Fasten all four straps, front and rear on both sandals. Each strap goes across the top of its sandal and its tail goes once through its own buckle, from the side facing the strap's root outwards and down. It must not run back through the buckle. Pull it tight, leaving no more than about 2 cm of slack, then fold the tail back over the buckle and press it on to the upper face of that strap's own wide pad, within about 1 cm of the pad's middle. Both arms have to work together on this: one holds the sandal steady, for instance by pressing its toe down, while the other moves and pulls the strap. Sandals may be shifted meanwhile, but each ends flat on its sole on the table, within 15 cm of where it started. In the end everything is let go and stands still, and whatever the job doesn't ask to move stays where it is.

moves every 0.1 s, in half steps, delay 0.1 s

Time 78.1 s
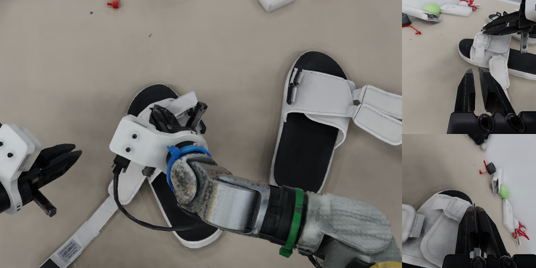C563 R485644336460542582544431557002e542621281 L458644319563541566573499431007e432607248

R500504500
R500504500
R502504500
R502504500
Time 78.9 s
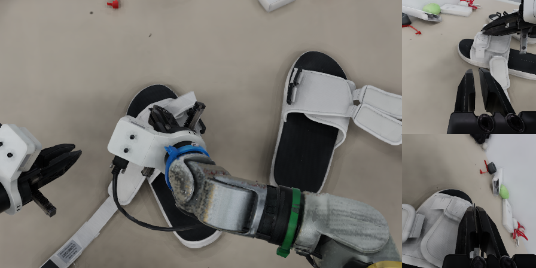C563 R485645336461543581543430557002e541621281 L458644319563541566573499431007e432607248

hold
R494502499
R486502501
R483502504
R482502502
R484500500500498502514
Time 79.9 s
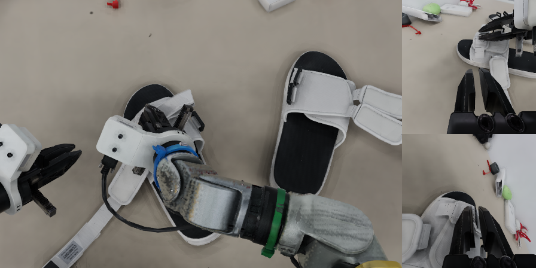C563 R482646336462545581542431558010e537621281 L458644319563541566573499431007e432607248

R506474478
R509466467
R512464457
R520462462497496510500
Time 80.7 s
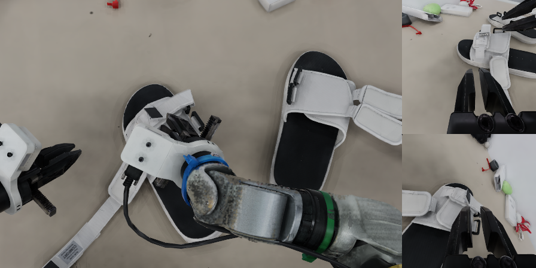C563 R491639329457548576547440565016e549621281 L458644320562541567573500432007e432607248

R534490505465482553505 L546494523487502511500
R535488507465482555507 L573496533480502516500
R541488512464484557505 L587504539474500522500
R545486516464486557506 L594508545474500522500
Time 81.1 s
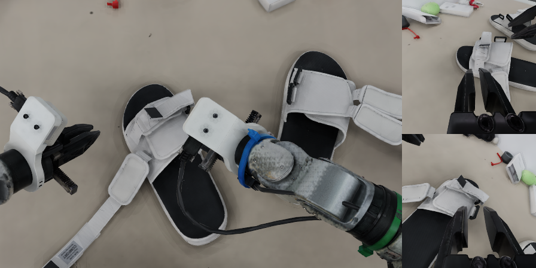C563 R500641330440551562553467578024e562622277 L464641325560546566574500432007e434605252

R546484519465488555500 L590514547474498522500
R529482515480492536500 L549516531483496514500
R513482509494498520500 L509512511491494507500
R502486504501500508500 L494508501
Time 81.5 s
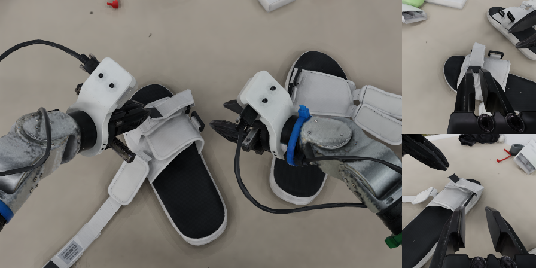C563 R508642333423544547552501585029e568623273 L481640333555561558573500431007e443603265

R502488502501502506500 L504504498
R502490504 L506502499
R500490502 L506502499
R500492502 L506502499
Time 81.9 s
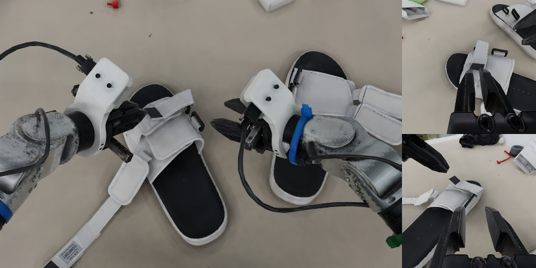C563 R508641333422542546552503585029e569623273 L480641333552562559575500433007e442603265

R500494500 L504502498
R500496502
hold
hold
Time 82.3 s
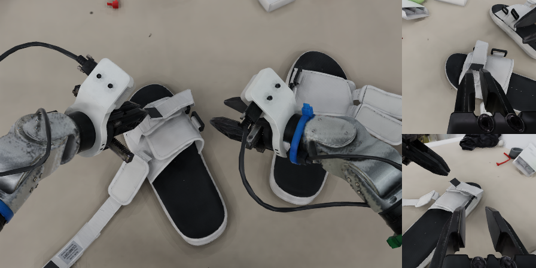C563 R508641333421541547552503585029e569623273 L480641333553562558574500433007e443604265

hold
L511514507500498500500
L521526512500492500500
L521532514500492500500
L509530513500490500500
L503530508
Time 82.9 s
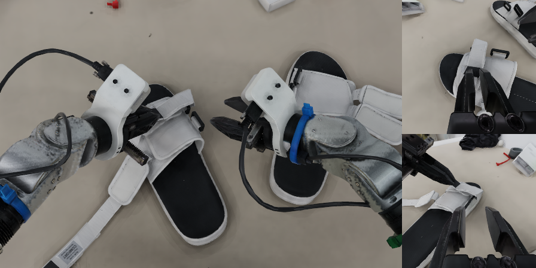C563 R508641333421541547552503585029e569623273 L484646334552562559575500434007e445606267

L496532504
L492538495
L491540491
L489544485493500505500
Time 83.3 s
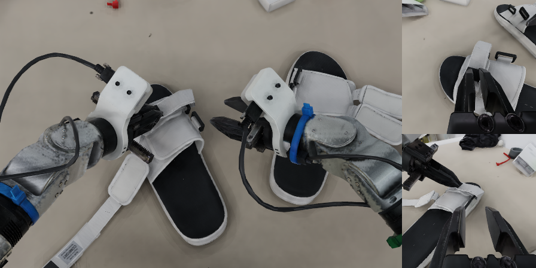C563 R508641333421541547552503585029e569623273 L484648336551558563578500437007e445609268

L492542483491502505500
L492546481487502507500
L490552479487500507500
L490558475485500507500
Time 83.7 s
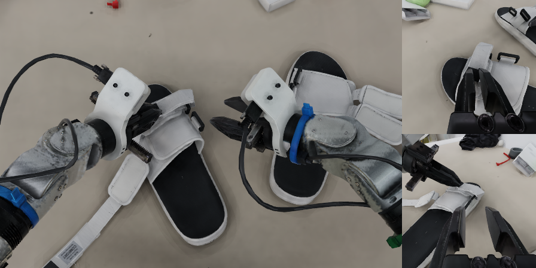C563 R508641333421541547552503585029e569623273 L484648337552555565578502437007e445610267

L490558475485500507500
L491558473483502508500
L491560473481502508500
L491558471481502508500
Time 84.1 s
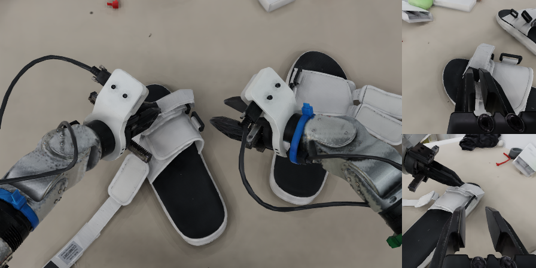C563 R508641333421541547552503585029e569623273 L484648338552553567578503438007e445611267

L491558471481500508500
L493558469481502510500
L491558469479502510500
L491558469479502510500
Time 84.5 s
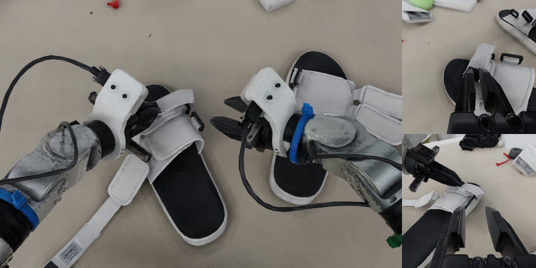C563 R508641333421541547552503585029e569623273 L483648338552553567578503438007e445611267

L491558469479502508500
L493558469479502508500
L493558469479502508500
L493536473479502508500
L494512475479502508500
L489496471481500508500
L479482472485498507500
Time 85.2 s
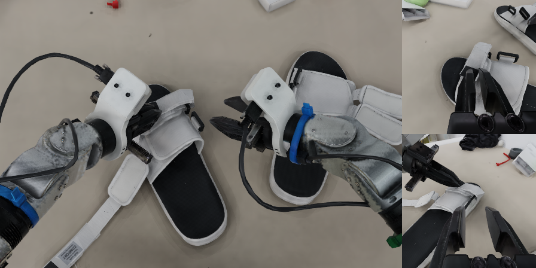C563 R508641333421541547552503585029e569623273 L484648336551558564577502436007e445609267

L469468469492498503500
L467454469
L482464480
L499482490
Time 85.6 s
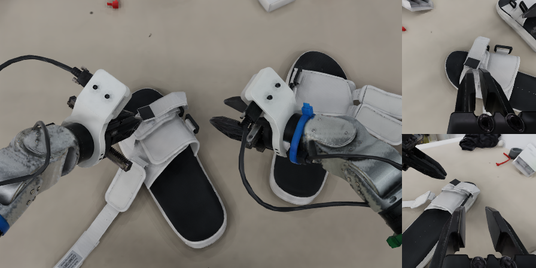C563 R508641333421541547552503585029e569623273 L477644331548563561578501438007e441604263

L506492499
L502492500
L500492502
L502492502
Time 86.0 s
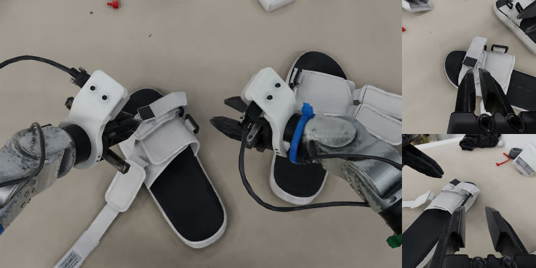C563 R508641333421541547552503585029e569623273 L478643330549563561577501437007e440603262

L500494502
hold
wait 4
R491510471496500496500 L496506524500510500500
R481518444495500489500 L489514547500518500500
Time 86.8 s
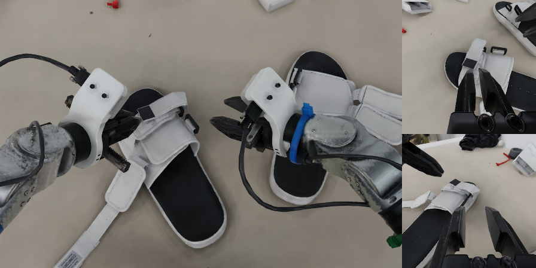C563 R508641333421541547552503585029e569623273 L478642330549562561578500437007e440603262

R477522429491498489500 L480518560502520502500
R477522427491498489494 L475526546502512504500
R477526425491500489494 L481528530501508506500
R479524430491500489500 L488528519501506506500
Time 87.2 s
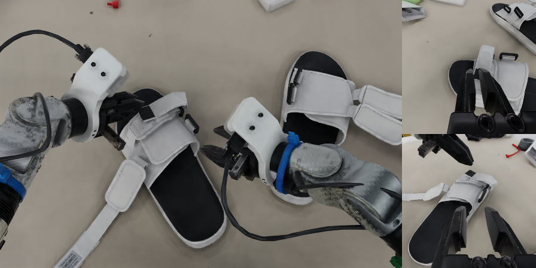C563 R505644323424547545552502585027e570624271 L478644339558561554570498428007e448606270

R477532446493498489500 L491530509
R474542455493498491500 L492530503
R476556476495500493500 L496524500
R478564494496500496500 L498518498
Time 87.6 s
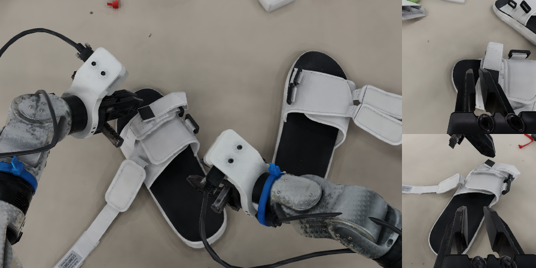C563 R499649313427553543552503585024e569628270 L477648341558560554568499427007e452609272

R491568505 L499512494
R500572502 L501512490
R509574493 L505512486
R511572487 L506512484
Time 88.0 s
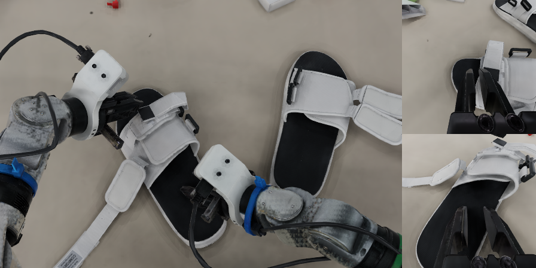C563 R497658314426551544553502585024e567632268 L477648341558561554568500427007e451609272

R518572482493500491500 L503510486
R520566478489500487500 L503506488
R524566476486500483500 L503504488
R525566474484500482500 L500494484
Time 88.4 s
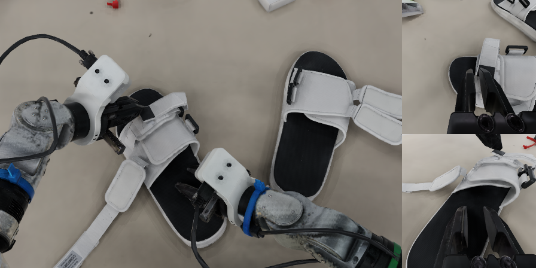C563 R496658315423543546552501586024e566634266 L478649339558561554568501426007e449609270

R525566474482502482500 L496486482
R525566474482502480500 L498488484
R525566474482502480500 L503486486
R525566474482502482500 L501488486
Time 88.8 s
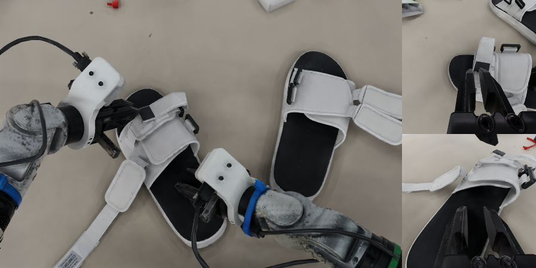C563 R496658315422543546551501586024e566634266 L477646337557562554568501427007e446607268

R525566474482502482500 L499488488
R525566474482502482500 L501488488
R525566474482502480500 L501488488
R525566474482502480500 L499488488
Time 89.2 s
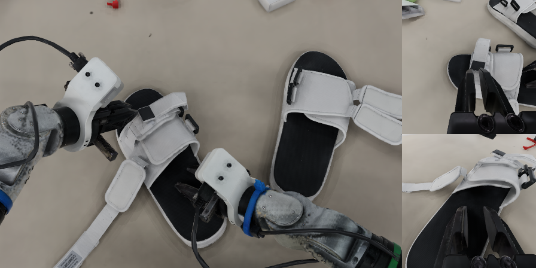C563 R496658315422543546551501586024e566634266 L476644335557562553568501426007e444605267

R525566474482502482500 L501492490
R525566474482502482500 L501496494
R525566474482502482500
R525566474482502482500
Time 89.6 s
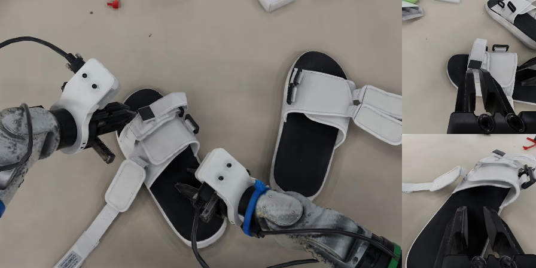C563 R496658315422543546551501586024e566634266 L476642333558562553568500426007e443604265

R525566474482502482500
R525566474482502480500
R525566474482502480500
R525566474482502482500
R525566474482502482500
R525566474482502482500 L511512507
R525566474482502480500 L523524514
R525566474482502480500 L521534514
R525566474482502482500 L509538509
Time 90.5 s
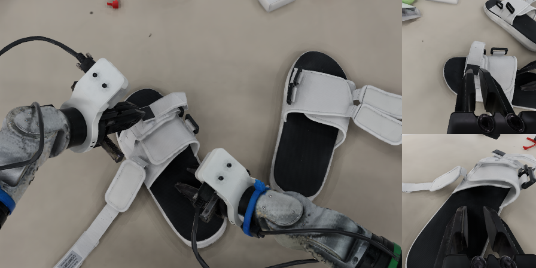C563 R496658315422543546551501586024e566634266 L479643334559562552567500426007e444605267

R525566474482502482500 L502538500
R525566474482502482500 L500538496
R525566474482502480500 L497536492
R525566474482502480500 L499534488
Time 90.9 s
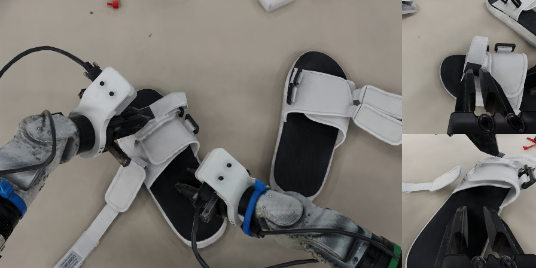C563 R496658315422543546551501586024e566634266 L480649335558560554568500427007e445608268

R525566474482502482500 L497536486
R525566474482502482500 L497534486494500503500
R525564474482502482500 L496536483494500503500
R525566474482502482500 L496540482492502503500
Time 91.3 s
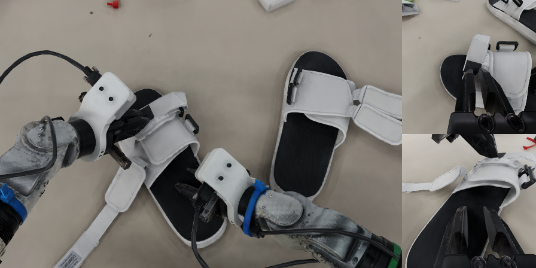C563 R496658315422543546551501586024e566634266 L480650335559558556568502427007e445610267

R525566474482502482500 L496544480492502503500
R525564474482502482500 L496546480489500505500
R525564474482502482500 L496548478489500507500
R525564474482502482500 L496550476487500507500
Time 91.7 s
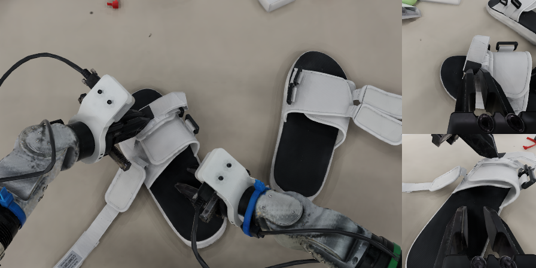C563 R496658315422543546551501586024e566634266 L480650335560556557568502427007e444611266

R525566474482502480500 L496548478485502507500
R525566474482502480500 L496548478485502507500
R525564474482502482500 L494548477485500507500
R525564474482502482500 L496548478485500507500
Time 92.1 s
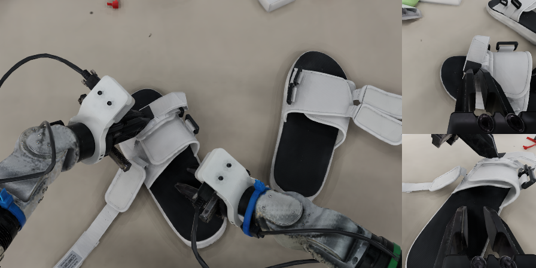C563 R496658315422543546551501586024e566634266 L480650335560555558568503427007e444611266

R525564474482502482500 L496548478485502507500
R525564474482502482500 L496548476485502507500
R525564474484502482500 L496548478485500507500
R525564474484502480500 L496548478485500507500
R525564474482502482500 L496548478483500506500
R525566474482502482500 L496548478483500506500
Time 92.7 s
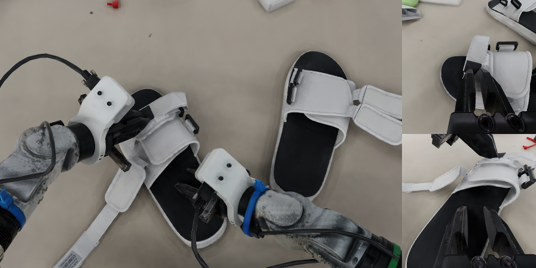C563 R496658315422543546552501586024e566634266 L480650335560555558568503427007e444611266

R525564474482502482500 L498528484483502506500
R525564474482500482500 L497506490483502506500
R525564474482500482500 L493488491485500507500
R525566474482502480500 L489472493492500503500
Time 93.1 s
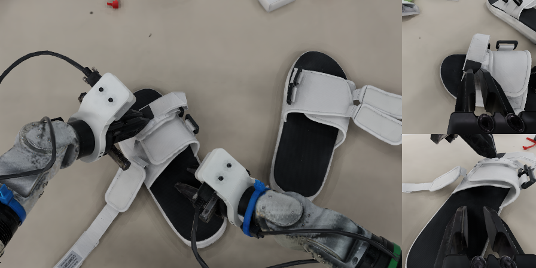C563 R495658315422543546552501586024e566634266 L480650335559559556568502427007e445610267

R526566476482502480500 L479458490
R527566474482502480500 L475452486
R527566474482502480500 L485468489
R525566474482502480500 L499488494
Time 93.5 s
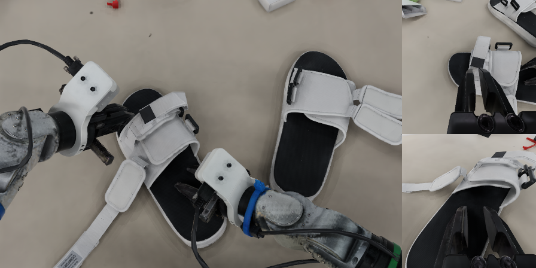C563 R495658315422543546551501586024e566634266 L475643333557562554569501427007e442605265

R525566474482502482500 L504500496
R527566474482502482500
R525566474482502482500
R525566474482502480500
